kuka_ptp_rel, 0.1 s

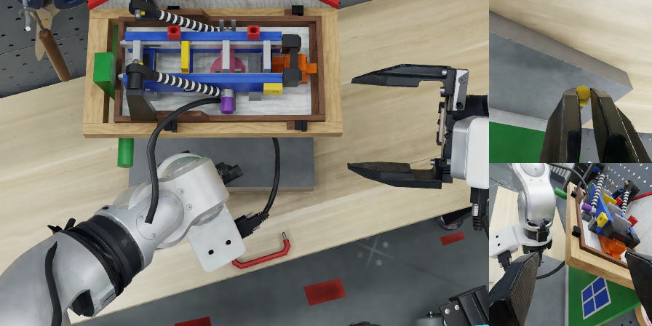R joints -24 -67 23 -8 33 -29 37, 262 -80 267, 33 93 -16, 84 -21 50, 68. L joints -75 37 -83 15 47 -7 -59, 307 85 60, 31 8 -95, -24 97 0, 10. Camera 116 59 791, 26 -6 -96, -24 -97 0

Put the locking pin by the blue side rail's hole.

R: GRIP(69.7)
L: PTP_REL {A1 0.89, A2 4.02, A3 1.59, A4 -6.40, A5 -0.02, A6 0.82, A7 1.24}
L: GRIP(0.0)
